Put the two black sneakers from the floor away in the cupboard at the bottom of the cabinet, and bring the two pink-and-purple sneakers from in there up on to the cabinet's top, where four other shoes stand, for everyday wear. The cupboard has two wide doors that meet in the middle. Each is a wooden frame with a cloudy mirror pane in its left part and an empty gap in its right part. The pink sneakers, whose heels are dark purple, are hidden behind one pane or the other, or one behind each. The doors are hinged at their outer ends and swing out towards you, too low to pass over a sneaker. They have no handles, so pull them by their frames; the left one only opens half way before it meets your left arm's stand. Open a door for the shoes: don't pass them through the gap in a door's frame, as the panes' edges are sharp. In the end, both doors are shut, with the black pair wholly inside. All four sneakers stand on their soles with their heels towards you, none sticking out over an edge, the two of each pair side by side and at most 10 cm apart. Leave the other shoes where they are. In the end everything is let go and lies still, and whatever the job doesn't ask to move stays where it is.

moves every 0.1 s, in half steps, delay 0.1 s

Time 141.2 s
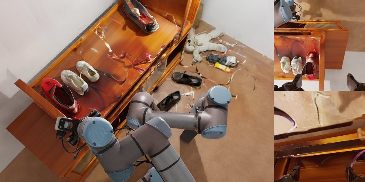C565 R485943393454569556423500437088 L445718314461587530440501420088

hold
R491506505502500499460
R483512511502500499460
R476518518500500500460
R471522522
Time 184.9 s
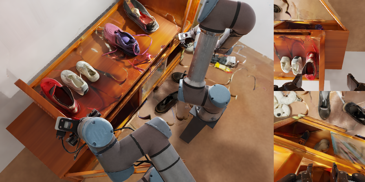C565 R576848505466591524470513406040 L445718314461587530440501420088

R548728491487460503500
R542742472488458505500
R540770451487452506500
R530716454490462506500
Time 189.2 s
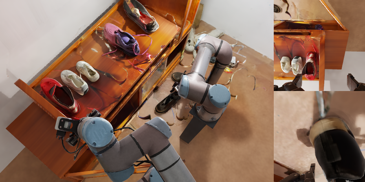C565 R573972463446583485519495402031 L445718314461587530440501420088

R496504501
R498502501501500502480
R499496498501500502480
R499498498501500502480
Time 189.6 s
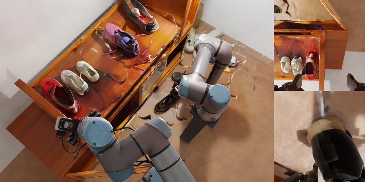C565 R573973463446583485519495402020 L445718314461587530440501420088

hold
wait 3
R499488498
R499476498
R499464498
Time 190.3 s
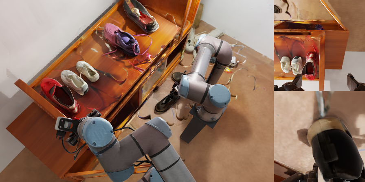C565 R573972463446583485519495402020 L445718314461587530440501420088

R498454501
R501450504
R501456504
R501468504
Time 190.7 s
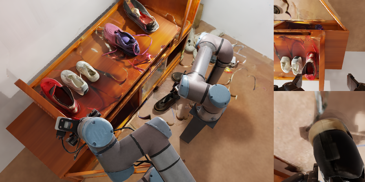C565 R573968462446583485519495402019 L445718314461587530440501420088

R501478504
R501488504
R501492504
R501494504
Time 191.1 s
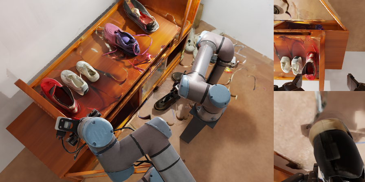C565 R573965462446583485519495402019 L445718314461587530440501420088

R501496504
R501496504
hold
hold
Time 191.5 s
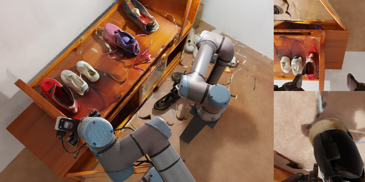C565 R573965463446583485519495402019 L445718314461587530440501420088

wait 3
R495500497499500498490
R484494490498500494490
R469486479495500488490
R450474466493498482490
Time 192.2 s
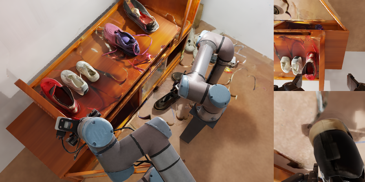C565 R572964463446583485519495402019 L445718314461587530440501420088

R433462452492498475490
R416448437493498470490
R404432424493500464490
R396418410497502459490
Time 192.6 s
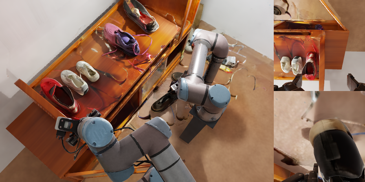C565 R565960458454587482519490402019 L445718314461587530440501420088

R393404397502504456490
R392390387507506455490
R396376379514510457490
R402364374519512460490
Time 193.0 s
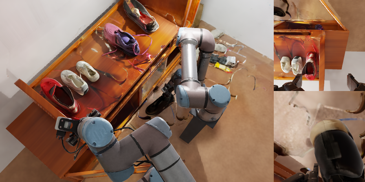C565 R552949446470594482516486402018 L445718314461587530440501420088

R410352372524514464490
R418344371530516470490
R427340373532518476490
R436338377536518483490
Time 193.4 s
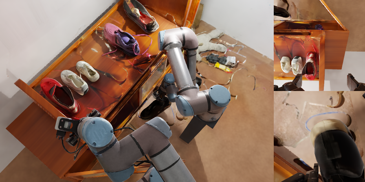C565 R540932431485599492509493401018 L445718314461587530440501420088

R446340383534518490490
R457348393533518496490
R466358403530516501490
R475376417527514504490
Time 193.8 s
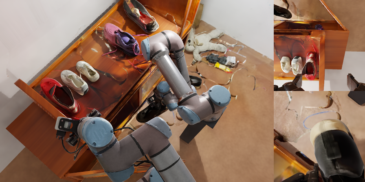C565 R533913417491599507501507400018 L445718314461587530440501420088

R480398433521512506490
R487426451515508506490
R493452470510506502490
R496472483506504500490
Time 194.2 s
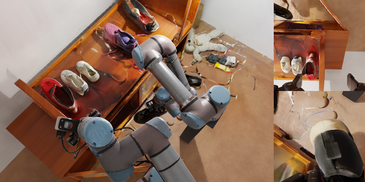C565 R531900408490598517496516401018 L445718314461587530440501420088

R498486491
R499492496
R500496497
hold
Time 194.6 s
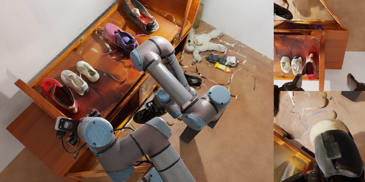C565 R530898407490598519495518402018 L445718314461587530440501420088

hold
R498504501
R490516506501504502490
R476532512504510505490
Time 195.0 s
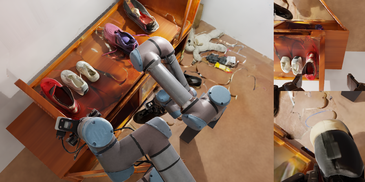C565 R530898406490598519494518402018 L445718314461587530440501420088

R457550518506516508490
R440572522508524509490
R420588526510530512490
R398602528512536514490
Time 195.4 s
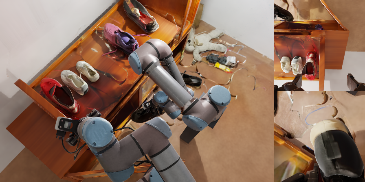C565 R526903408489597522488520403018 L445718314461587530440501420088

R377610528513540518490
R357616523514544522490
R340618514515548527490
R324614505514550532490
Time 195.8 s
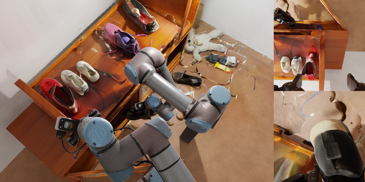C565 R512915412486595529471524407018 L445718314461587530440501420088

R312610491512552537490
R305602476511550541490
R300592461508550543490
R302580447505548546490
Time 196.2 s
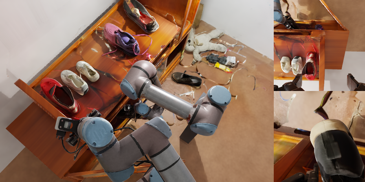C565 R490928412480590538448523418018 L445718314461587530440501420088

R310568435502546546490
R320556426500542544490
R334546420499538543490
R354536419497534539490
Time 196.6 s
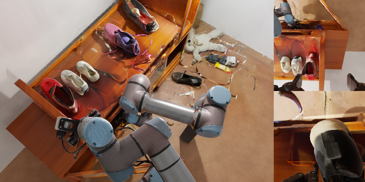C565 R467937405472585544430513430018 L445718314461587530440501420088

R376528424496528535490
R402520436496522529490
R430514451497516521490
R456510469497510513490
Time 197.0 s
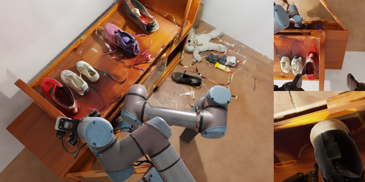C565 R451940396465581547421501439018 L445718314461587530440501420088

R477508482498506507490
R489506491
R496504495
R499504498
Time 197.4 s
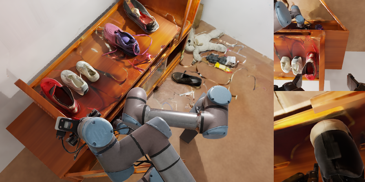C565 R447941393463580548419497442018 L445718314461587530440501420088

R500504500
R501504502
hold
hold
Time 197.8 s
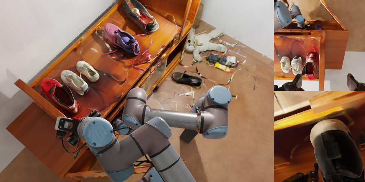C565 R446941392463580548419497442018 L445718314461587530440501420088

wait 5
R497510503499500498490
R493522504496500498490
R490532506493500495490
R488542507492500494490
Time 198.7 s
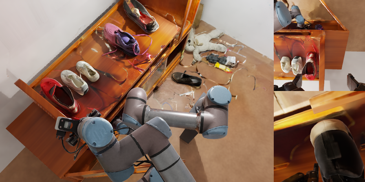C565 R446942393463580547419497442018 L445718314461587530440501420088

R486544509491500492490
R488540507492500494490
R492530506493500495523
R495518504496500498523
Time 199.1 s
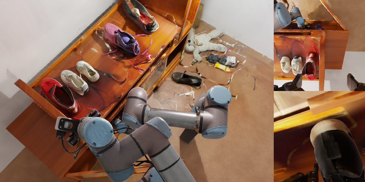C565 R445947394465583544419497442018 L445718314461587530440501420088

R498510501499500498523
R498506501499500498523
R500504500499500498516
R502504499
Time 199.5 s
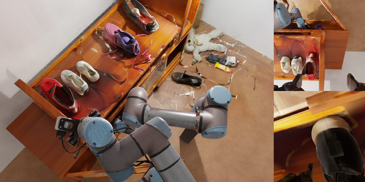C565 R444949394466583543419497442040 L445718314461587530440501420088

hold
hold
hold
hold
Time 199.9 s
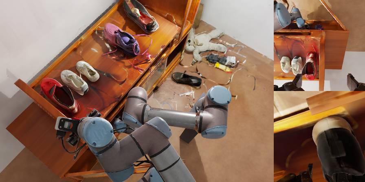C565 R444949394466584543419497442040 L445718314461587530440501420088

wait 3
R502488496503500503500
R506478492
R508466488507500505500
R508458485507500505500
R508452485508500506500
R507460486507500505500
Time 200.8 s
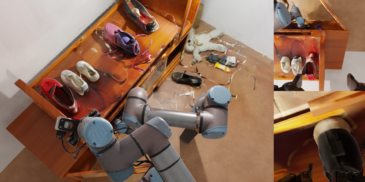C565 R446946393465582545419497442040 L445718314461587530440501420088

R507460486507500505500
R507458486507500505500
R508456485508500506500
R510454484508500506500
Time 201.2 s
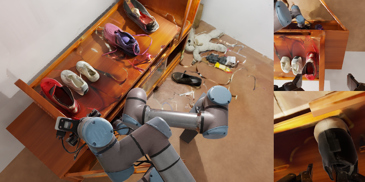C565 R447942391464581547419497442040 L445718314461587530440501420088

R510452484508500506500
R507460486507500505500
R505470491504500505500
R500480494
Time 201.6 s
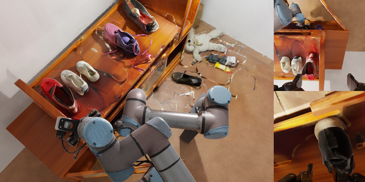C565 R448937389462578549419497442040 L445718314461587530440501420088

R500486497
R497492500
R497494500
R497494500
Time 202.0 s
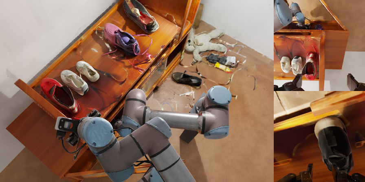C565 R449935389461578550419497442040 L445718314461587530440501420088

R497496500
hold
hold
hold
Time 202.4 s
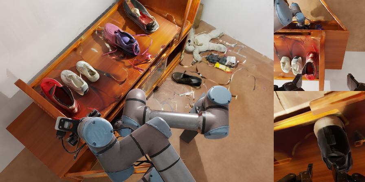C565 R448935389461577550419496442040 L445718314461587530440501420088

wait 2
R491502492502496499500
R463504471504482499500
R426504440507464499500
R389504402511442501500
R363502367516426500500
R348496343520416502500
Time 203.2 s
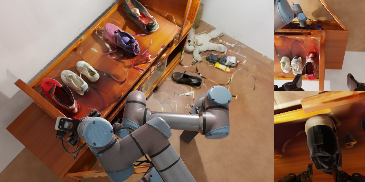C565 R440935383455576546427498432040 L445718314461587530440501420088

R351490332522414505500
R369486341522420505500
R402486371518436506500
R435490411514456504500
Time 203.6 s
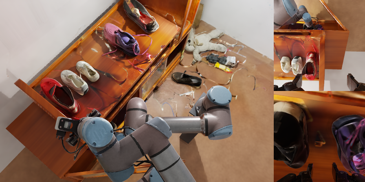C565 R422933364439572534454504411040 L445718314461587530440501420088

R463496447508474504500
R484500472504486502500
R494502487503494500500
R499504493
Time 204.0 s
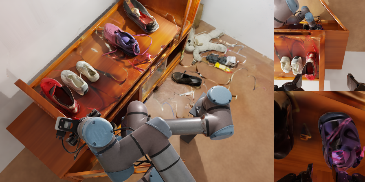C565 R416932356434569528467507406040 L445718314461587530440501420088

R502504496
R502504499
R503504500
hold
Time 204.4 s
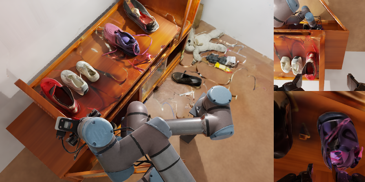C565 R416932355434569528468507406040 L445718314461587530440501420088

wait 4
R494510502499500498500
R488520505497500497500
R482530507498500494500
R479536510496500493500
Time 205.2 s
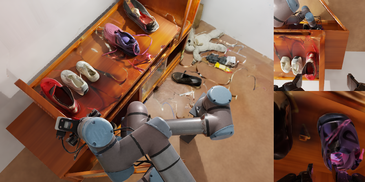C565 R416934355434570528468508406040 L445718314461587530440501420088

R476540509496500493500
R480536507496500493500
R478536508496500493500
R478536508496502493500
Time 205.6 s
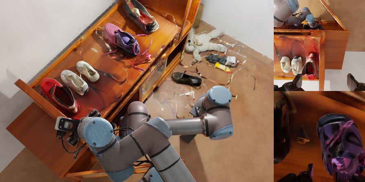C565 R413938356436572527468507405040 L445718314461587530440501420088

R479538510496502493500
R478538508498502494500
R481536508498500494500
R481534508498500494500
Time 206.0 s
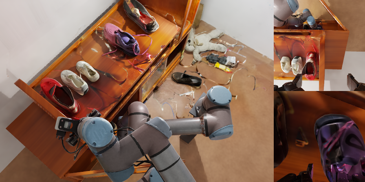C565 R411943357439575526468507406040 L445718314461587530440501420088

R484528506
R488520505499500496460
R491512502500500497460
R496506501500500497460
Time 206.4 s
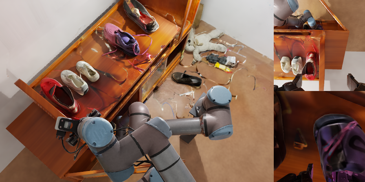C565 R409946358441576526468507406040 L445718314461587530440501420088

R496502501
R498502501500500500473
R499500498500500500483
R499500498500500500484
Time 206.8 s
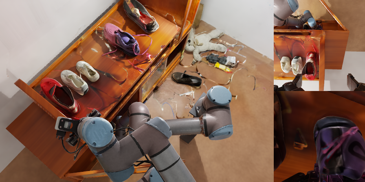C565 R408946358441577526468508406016 L445718314461587530440501420088

R502502499500500500484
R502502499
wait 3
R506490498500500503490
R509478498501500504490
R513468497502498509490
R515458496503498510490
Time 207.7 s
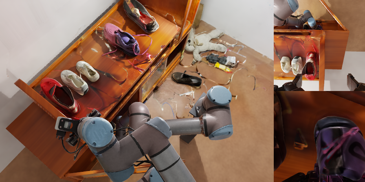C565 R409946358441576526468508406016 L445718314461587530440501420088

R510448497503498513490
R507452496503498513490
R505464496502500509490
R500474497502500506490
